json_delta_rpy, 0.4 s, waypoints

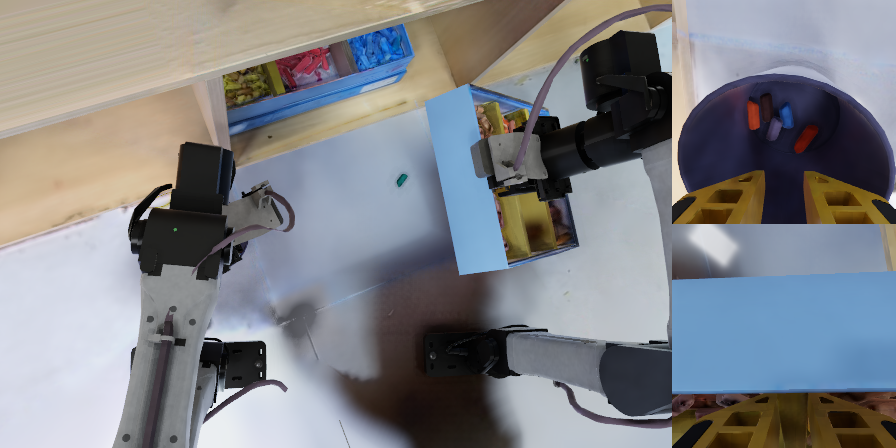R 264 -165 214, -6 39 -92, 99 17 0, 12. L 193 211 100, 12 -1 -99, -88 -46 -10, 19. Camera 129 157 794, 11 -18 -98, -2 -98 18

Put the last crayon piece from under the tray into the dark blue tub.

{"right": {"position": {"x": -0.2, "y": -0.2, "z": -0.2}, "grip": 0.00}, "left": {"position": {"x": 15.9, "y": -78.1, "z": 35.7}, "rotation": {"roll": -19.8, "pitch": -9.5, "yaw": 8.0}, "grip": 0.32}}
